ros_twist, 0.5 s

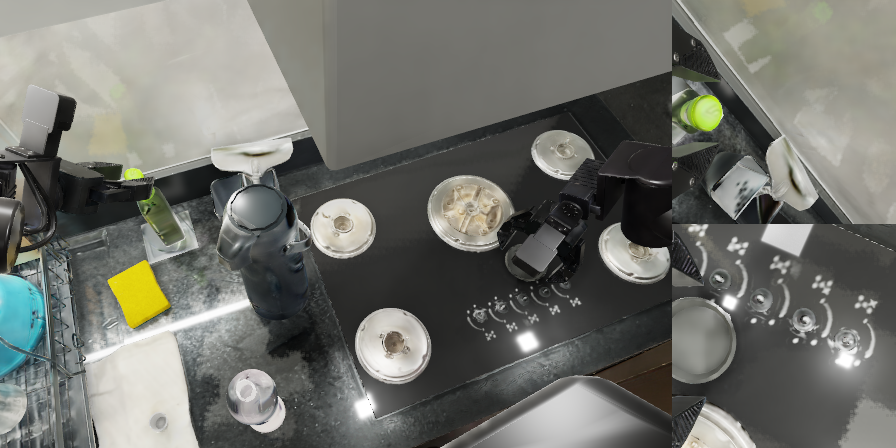R 359 -418 15, -1 2 -100, 90 43 0, 94. L 671 201 209, 47 -46 -76, -70 -71 0, 57. Camera 143 56 861, 44 -17 -88, -37 -93 0

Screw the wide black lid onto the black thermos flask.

right_twist: {linear: {x: 0.001, y: 0.003, z: -0.010}, angular: {x: 0.01, y: 0.00, z: 0.00}}
right_gripper: {position: 0.091}
left_twist: {linear: {x: 0.000, y: 0.001, z: -0.001}, angular: {x: 0.00, y: 0.00, z: 0.00}}
left_gripper: {position: 0.058}
